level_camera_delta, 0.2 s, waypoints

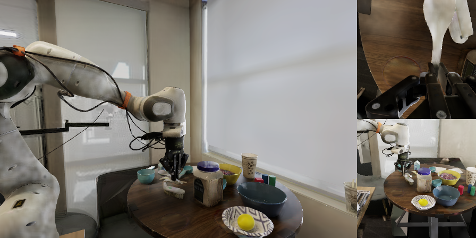R -15 271 666, 0 100 0, 76 0 65, 12. Camera 390, 0 6 100, 100 0 0

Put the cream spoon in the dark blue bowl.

R590410490498493495489
